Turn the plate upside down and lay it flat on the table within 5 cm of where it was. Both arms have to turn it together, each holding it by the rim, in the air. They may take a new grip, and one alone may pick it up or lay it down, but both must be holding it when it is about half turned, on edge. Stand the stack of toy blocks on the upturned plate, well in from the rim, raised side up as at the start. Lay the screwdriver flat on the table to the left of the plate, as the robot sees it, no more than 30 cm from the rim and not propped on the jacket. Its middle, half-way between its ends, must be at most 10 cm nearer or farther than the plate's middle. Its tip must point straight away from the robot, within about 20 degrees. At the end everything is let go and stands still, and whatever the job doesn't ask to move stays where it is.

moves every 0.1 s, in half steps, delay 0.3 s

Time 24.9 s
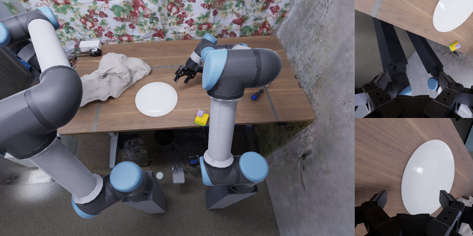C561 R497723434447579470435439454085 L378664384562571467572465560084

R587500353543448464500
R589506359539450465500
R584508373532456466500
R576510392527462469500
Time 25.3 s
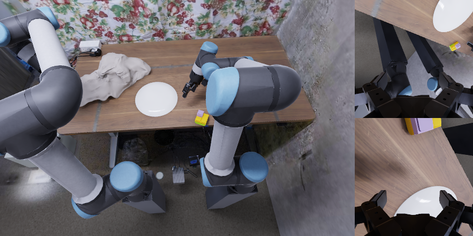C561 R510721410471594481445468423085 L378664384562571467572465560084

R560510417521470474500
R537510447512482486500
R516506475504492492500
R505504494
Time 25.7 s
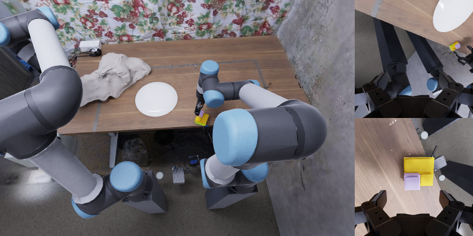C561 R525723388495600497464495407085 L378664384562571467572465560084

hold
hold
hold
R500508500
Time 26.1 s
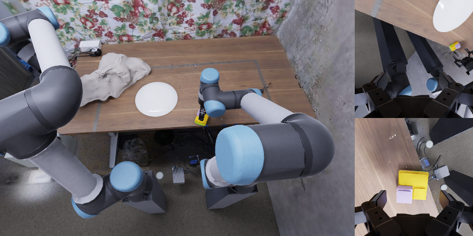C561 R528723383500600500469500405085 L378664385562571467572465560084

R500512500
R500522500498502501500
R499528498498504501500
R499532498498506501500
R499532498
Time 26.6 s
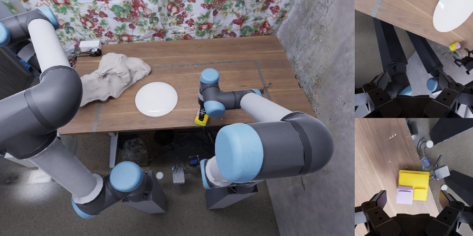C561 R528724383500600500469500405085 L378664385562571467572465560084

R499532498500504500500
R498534497500504500500
R498534497500506500500
R499534498
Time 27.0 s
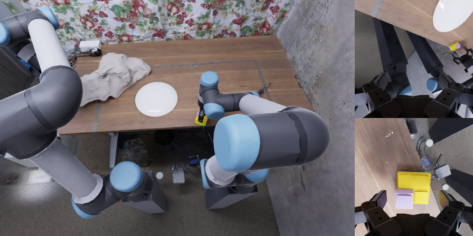C561 R528729383500600500467500406085 L378664385562571467572465560084

R499532498497504500500
R499530498
R498522497
R500516497
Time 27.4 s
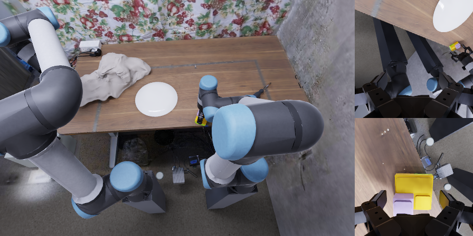C561 R528735384500600501464500407085 L378664385562571467572465560084

R499508496
R500506497
R500502497
hold
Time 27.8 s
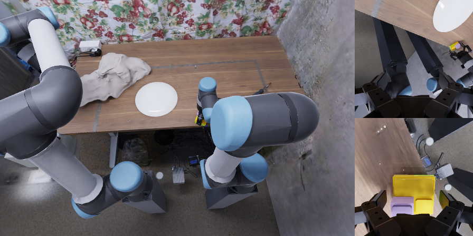C561 R528738384500600500464500407085 L378664385562571467572465560084

R500500497500502500460
R500498497500502500460
R500496500500500500460
R500496500500500500460
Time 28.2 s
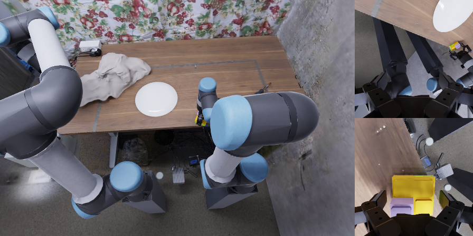C561 R528738384500600500464500407084 L378664385562571467572465560084

R500492500500500500460
R500490500500500500460
R500482500500500500460
R500476503
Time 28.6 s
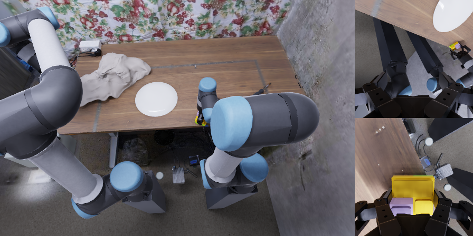C561 R528738383500600499463499407061 L378664385562571467572465560084

R501470504
R499470506
R500470503
R500470503
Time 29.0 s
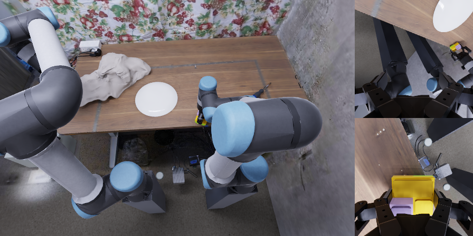C561 R528735383500600499463499407061 L378664385562571467572465560084

R500474503
R499480506
R499488506
R501494504
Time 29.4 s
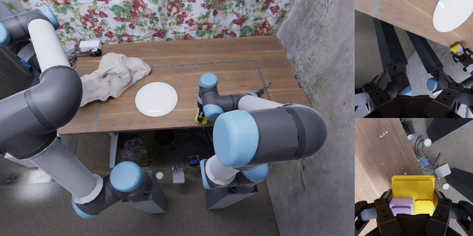C561 R528731383500600499463499407061 L378664385562571467572465560084

R500496503
R500496503
R500496503
hold
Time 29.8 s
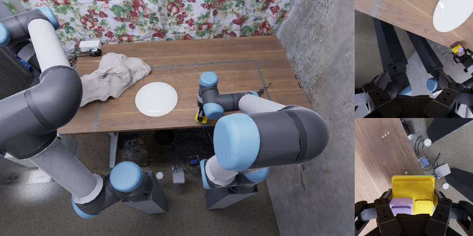C561 R528729383500600499463499407061 L378664385562571467572465560084

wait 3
R493498508
R477490530
R450482560
R422478589
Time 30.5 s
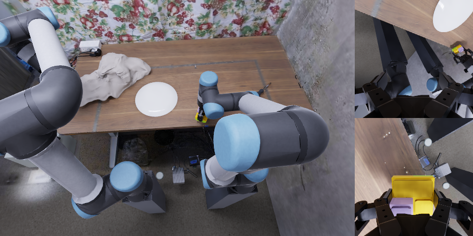C561 R528729383500600499463500407061 L378664385562571467572465560084

R393480607500502500490
R366484615
R342492610
R327502599499502498490
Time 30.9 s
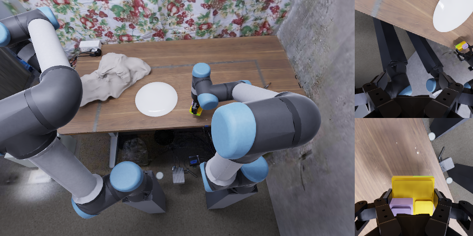C561 R518725395500600500463500407061 L378664385562571467572465560084

R322514583
R327522564500504500490
R346526542
R378524525
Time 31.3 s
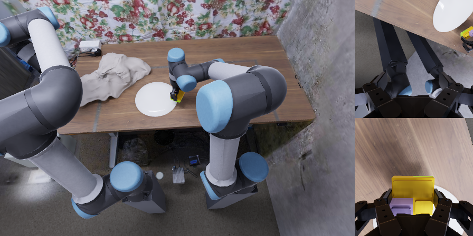C561 R489723415500600500462500408061 L378664385562571467572465560084

R423520511
R464514502
R490510497
R498506497
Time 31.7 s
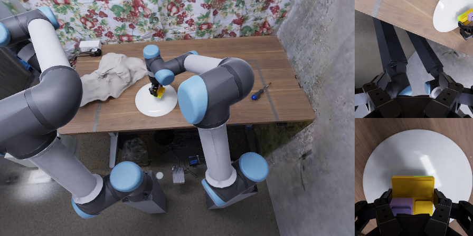C561 R464726423500600501460501408061 L378664385562571467572465560084

R499506498
R499504498
hold
hold
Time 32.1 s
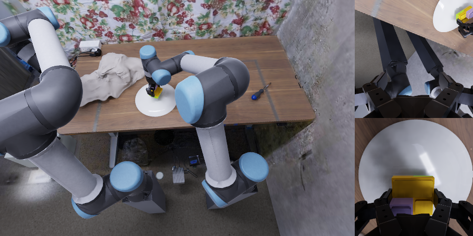C561 R461727424500600501460500408061 L378664385562571467572465560084

hold
R500504500
R500508500
R500516500
R502522499
R500524497
R502522496
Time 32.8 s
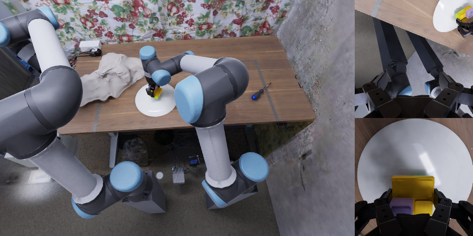C561 R461728424500600500460500408061 L378664385562571467572465560084

R502516496
R503512498
R502506499
R502506499
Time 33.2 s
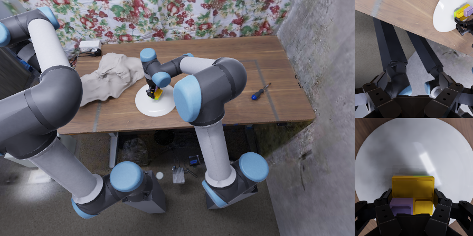C561 R460731424500600501460500408061 L378664385562571467572465560084

R502502499497500500524
R502502499497500500524
R502500499499500498524
R503502500500500500517
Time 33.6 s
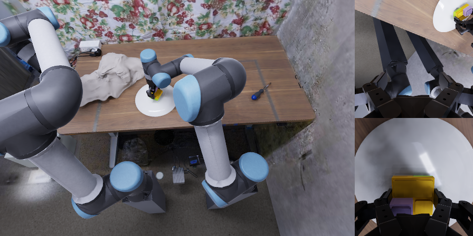C561 R461732424500600500460500408061 L378664385562571467572465560084

R502494499500500500506
R502488499
R502476499
R501468502
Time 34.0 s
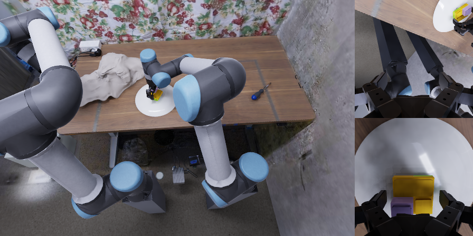C561 R461732423500600500460500408085 L378664385562571467572465560084

R500462503
R500460503
R500458503
R500458503
